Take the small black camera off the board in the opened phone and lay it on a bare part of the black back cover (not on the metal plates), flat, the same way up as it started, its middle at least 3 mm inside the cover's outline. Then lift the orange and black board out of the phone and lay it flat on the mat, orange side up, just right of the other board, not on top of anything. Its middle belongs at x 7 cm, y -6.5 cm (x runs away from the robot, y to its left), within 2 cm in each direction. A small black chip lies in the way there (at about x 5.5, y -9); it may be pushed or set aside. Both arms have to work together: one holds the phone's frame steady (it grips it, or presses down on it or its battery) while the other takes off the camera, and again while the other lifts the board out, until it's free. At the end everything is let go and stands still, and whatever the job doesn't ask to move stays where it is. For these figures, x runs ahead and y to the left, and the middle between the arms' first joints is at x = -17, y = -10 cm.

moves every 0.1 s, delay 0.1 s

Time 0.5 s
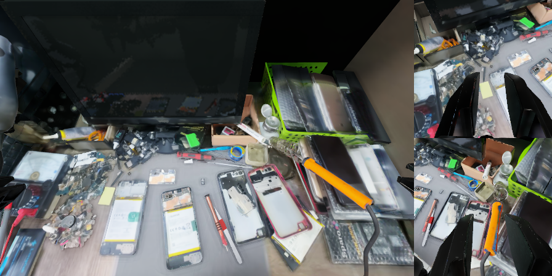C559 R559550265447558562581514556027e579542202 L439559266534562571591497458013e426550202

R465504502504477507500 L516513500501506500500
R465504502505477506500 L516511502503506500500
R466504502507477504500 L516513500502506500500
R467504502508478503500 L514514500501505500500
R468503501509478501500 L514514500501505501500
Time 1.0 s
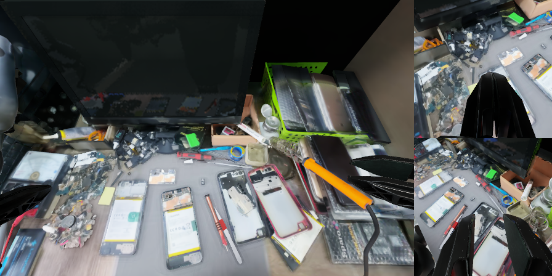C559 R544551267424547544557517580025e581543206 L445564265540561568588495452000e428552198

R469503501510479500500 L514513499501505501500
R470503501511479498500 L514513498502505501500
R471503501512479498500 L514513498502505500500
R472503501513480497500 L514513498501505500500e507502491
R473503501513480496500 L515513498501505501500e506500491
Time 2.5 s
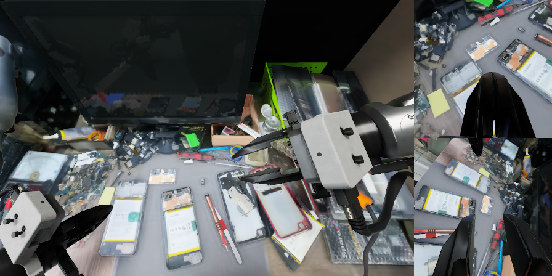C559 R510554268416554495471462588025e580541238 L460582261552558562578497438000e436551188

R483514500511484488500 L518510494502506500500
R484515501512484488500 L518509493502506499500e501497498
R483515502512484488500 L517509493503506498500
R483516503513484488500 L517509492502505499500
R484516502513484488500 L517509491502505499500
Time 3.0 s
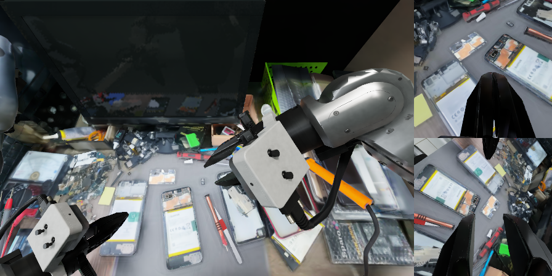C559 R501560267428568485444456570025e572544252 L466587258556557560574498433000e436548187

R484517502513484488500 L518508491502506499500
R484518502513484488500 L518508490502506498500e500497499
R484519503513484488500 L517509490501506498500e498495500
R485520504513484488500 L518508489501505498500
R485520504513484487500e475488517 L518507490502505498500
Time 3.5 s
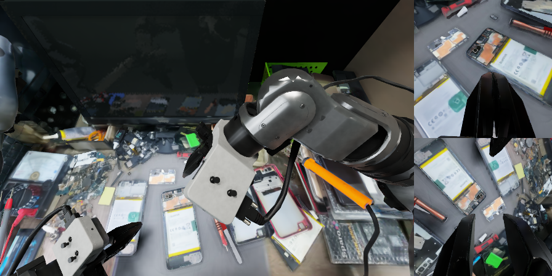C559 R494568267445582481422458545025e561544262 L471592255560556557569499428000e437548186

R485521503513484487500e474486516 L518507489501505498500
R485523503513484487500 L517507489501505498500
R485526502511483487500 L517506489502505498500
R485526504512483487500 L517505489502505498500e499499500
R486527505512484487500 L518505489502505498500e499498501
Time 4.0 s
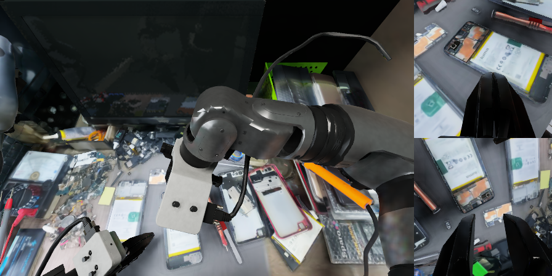C559 R487579267467593483406469518025e549541268 L476596250563556553565499424000e438549185

R486528505513484487500e464490506 L518505488502505498500
R487528505512485487500e464490504 L517504489502504498500
R489526505510487488500 L516502490502503497500
R491522504508489491500 L514501492501503497500
R492515506507491493500 L512499494501503497500
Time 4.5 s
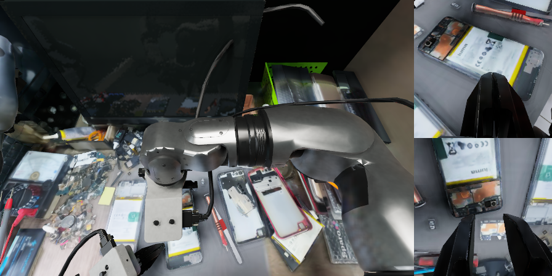C559 R482593267488599491401487493025e534541270 L481600246566555551560500420000e438550185

R493511505507493495500 L511498495501502498500
R493508505506494496500 L510497496501502497500
R495505504505495497500e486492499 L509497497501501497500
R494503504504496498500e487490499 L508497497501501497500
R496503503503497498500 L509496497501501498500
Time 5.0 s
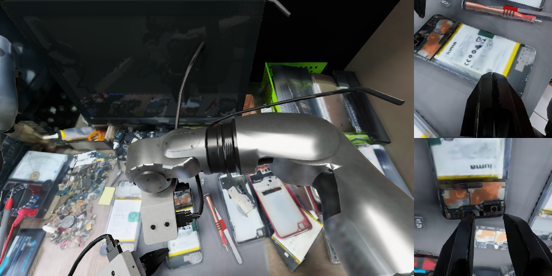C559 R480599269496600498402496483025e527542269 L483602244567555549559500419000e439550185

R495503499501497498500 L508496498501501498500e497499502
R495502500502497498500 L508496498501501497500e497499502
R495501501503497498500 L508496498501501497500
R496499502503497499500 L507495499501501497500
R497497503502498500500 L507494499501501497500
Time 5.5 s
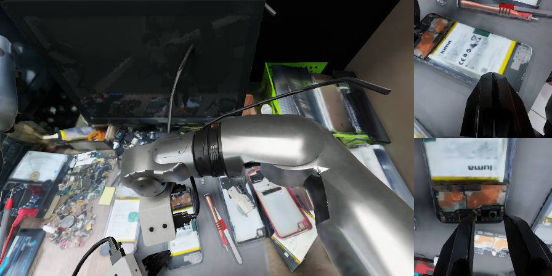C559 R479601268500600499402500480025e523541269 L483602243568555549558501419000e438550185

R497496503 L507494500501501497500
R497496502 L506494500
R497495502 L506495500
R496495501 L505495500
R497496501 L504496500
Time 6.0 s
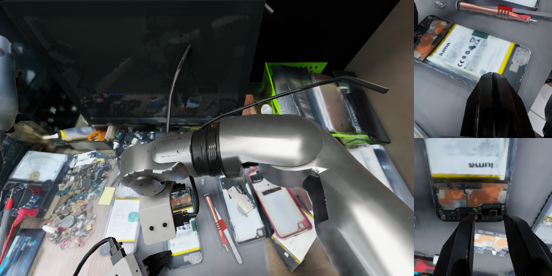C559 R479601269501600500402501479025e523541268 L484602243569554549558500418000e438550185

R498498500 L502497500
R498498500
hold
hold
hold
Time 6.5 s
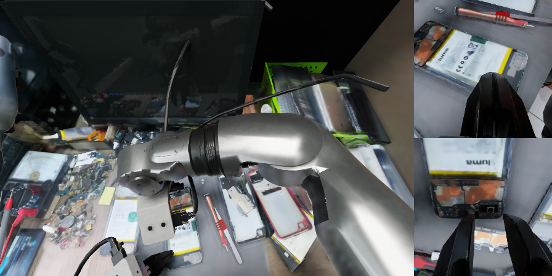C559 R479601269500600500402500478025e523541268 L485601243569553549557500418000e438550185

hold
R501503502 L501505501
R501506502 L502508502
R501508503 L503510501
R502509501 L501510499
R503509501 L500510499
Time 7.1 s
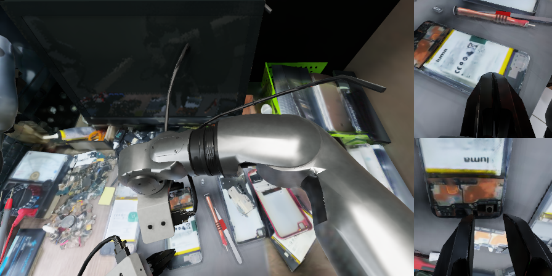C559 R478601270499600500402499478025e522541268 L486602243570552549557501418000e439552186

R503509500 L499509500
R502509500 L500506501
R502509499 L500504501
R502507499 L500502501
R503505500 L499502500
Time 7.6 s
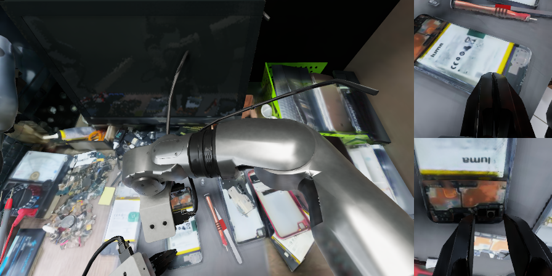C559 R478604270499600500402499478025e522542268 L486605243570553548557500418000e439554186

R502504500 L499502500
R502504499 L499502500
R502503499 L499502500
R502503499 L499502500
R502502499
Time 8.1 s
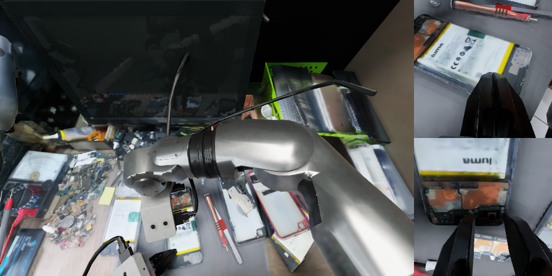C559 R479605270500600500402500478025e522543268 L486605243570552549557500418000e439554186

R501502500
hold
hold
R501500500500501500485 L499505500
R501500500500501500485 L499508500
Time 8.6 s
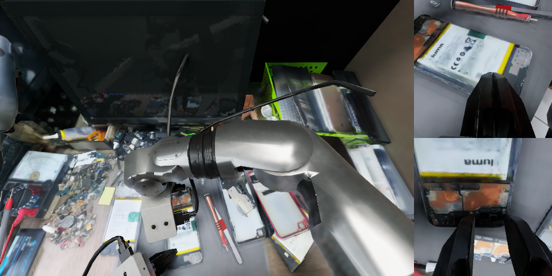C559 R479605270500600500402500478022e522543268 L486605244570552549557501418000e439554186

R501500500500501500492 L499508499
L498507497
R501495500 L498506497498500502500
R501490500 L498505497498500502500
R514488494500499500506 L498505497498500502500
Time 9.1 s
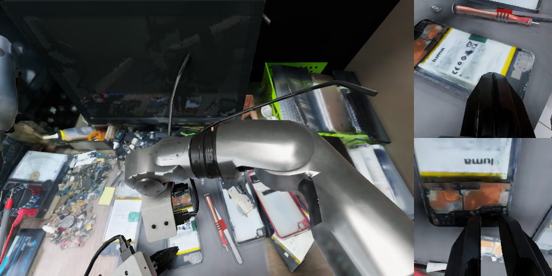C559 R479605270500600501402500479015e523543268 L487605245571550550557502418000e439555186

R524488489500497501500 L497505497497500502500
R534489483500496501500 L497506497497500502500
R522493485500496501500 L497506497497500502500
R524496484500495501500 L497506496497500502500
R528497485500495501500 L497506496497500502500
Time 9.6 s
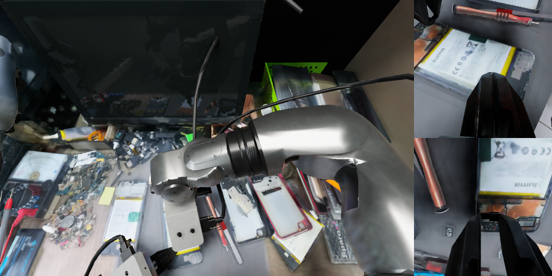C559 R490601266500600501403501477015e534539270 L487605245571550550557502418000e439555186

R537497484500495500500 L497506496497500502500
R524498486500495501500 L498506496497500502500
R524500486500495501500 L498507496497500502500
R528501485500496501500 L497507496497500502500
R537502484500496500500 L497506497497500502500
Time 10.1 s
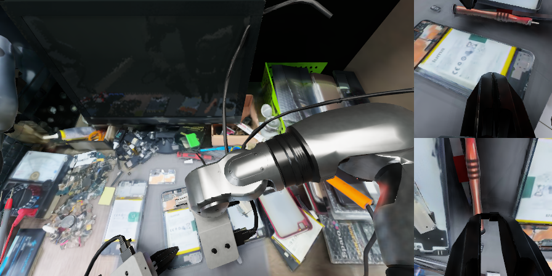C559 R504601261500600500404500473015e546538269 L487605245571550550557502418000e439555186

R524501486500495500500 L497506497497500502500
R521503487500495501500 L497506497497500502500
R520504487499495501500 L497506496497500502500
R523505489500496500500 L497506496497500502500
R518504489500496500500 L497506496497500502500
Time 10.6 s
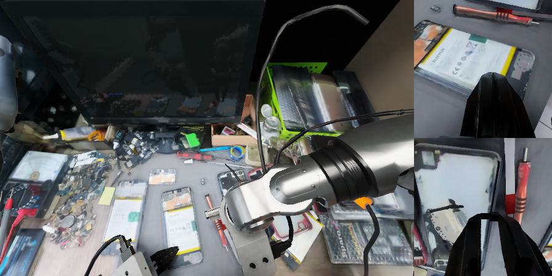C559 R516602257500600501405500470015e557537266 L487605245571550550557502418000e439555186

R515503491499496500500 L497506496496500502500
R512502492499497500500 L498506496496500502500
R510502492499497500500e511504492 L498507496496500502500
R506502493e509505494 L497506496497500502500
R502503497 L497504496497500502500
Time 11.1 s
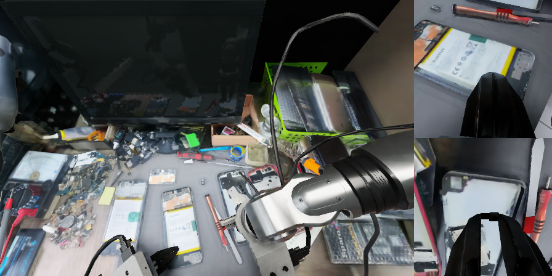C559 R522603254500600500405500467015e562537263 L487605245571550550557502418000e439555186

R499503500 L497502496497500502500
R500506499 L498500496497500501500
R500505499 L498500496497500501500
R500505498 L498500497
R500504498 L498501498
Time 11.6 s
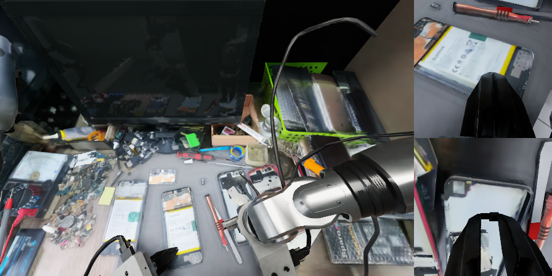C559 R522605254500600501406500467015e563539262 L487605244570551550557502418000e439555186

R500503497 L498501498
R500502498 L498501498
R500501497 L498501498
R500501497 L499501498
R500501497
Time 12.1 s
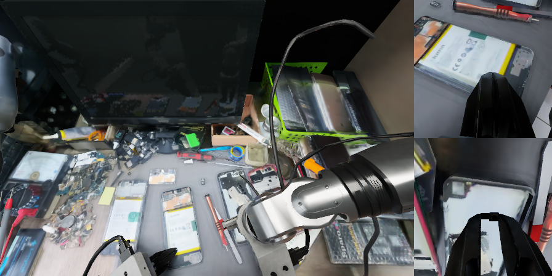C559 R522606254500600501406501466015e563539262 L486605244570552549557502418000e439554186

R500501497
R500500498
R500500498
R500500498
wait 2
R500493499500500500540
R500486499500500500540
R486485506500502500540
R471487513501504501531
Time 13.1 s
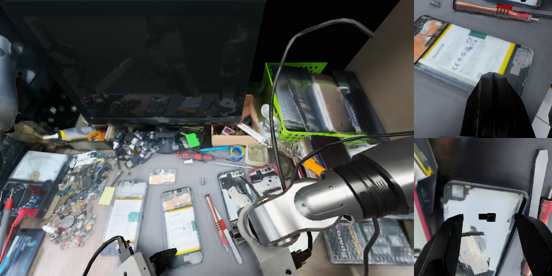C559 R522604253500600500406500465052e562539262 L486605244570552549557501418000e439554186

R464491517501505501519
R465493521502508500507
R463493522502508500500
R463494521502507500500
R463494522502508501500
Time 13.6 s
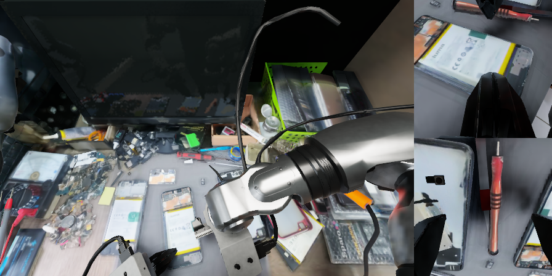C559 R507602257500600499405500467077e549540268 L486605244570552549557501418000e439554186

R461495523501508501500
R462495522501508501500
R465496521502507501500
R470497519502506501500
R474497517502505501500
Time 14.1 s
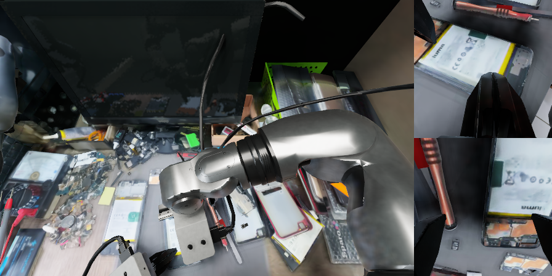C559 R492602263501600500404501474077e536541270 L486605244570552549557501418000e439554186

R478496516501505501500
R481495514501505502500
R484494512501504502500
R489497509501503502500
R493499507501503502500
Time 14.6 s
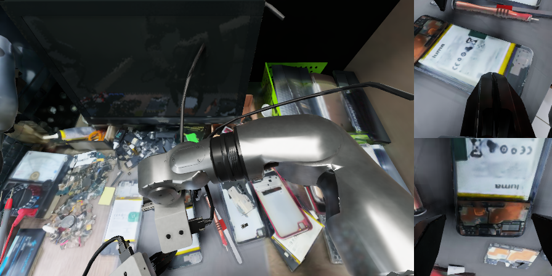C559 R485603266501600500403501476077e528542270 L486605244570552549557501418000e439554186

R496501506501503502500
R497501505e497496500
R497502506e497496500
R498502506
R497501505
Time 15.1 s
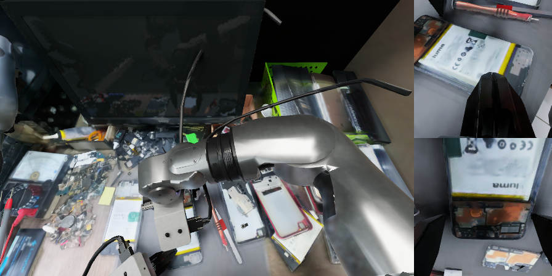C559 R485605267501600500403501477077e527542269 L486605244570552549557501418000e439554186

R497499505
R497498505
R497497505
R497497505
R497497504
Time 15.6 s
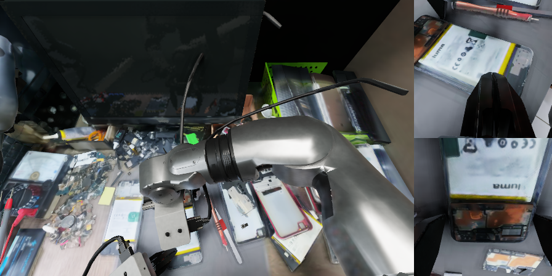C559 R485606267501600500403501478077e527543269 L486605244570552549557501418000e439554186

R497497503
R498497502
R499498501
hold
hold
